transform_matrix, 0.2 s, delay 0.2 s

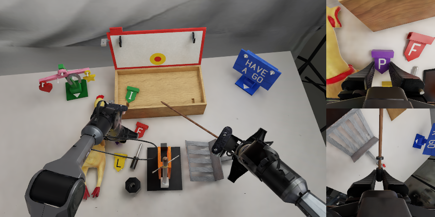R 274 -224 163, 28 -19 -94, 72 -61 34, 15. L 407 168 19, 7 -1 -100, -26 -97 -1, 35. Camera 94 30 899, 43 -4 -90, -9 -100 0
right matrix: 0.637 0.716 0.284 0.274 0.770 -0.608 -0.193 -0.224 0.035 0.342 -0.939 0.163; gripper: 0.015
left matrix: 0.963 -0.261 0.073 0.407 -0.261 -0.965 -0.013 0.168 0.074 -0.007 -0.997 0.019; gripper: 0.035

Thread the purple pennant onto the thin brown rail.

right gripper: 0.000
left matrix: 0.916 -0.342 0.210 0.419 -0.336 -0.940 -0.065 0.139 0.219 -0.011 -0.976 0.110; gripper: 0.000
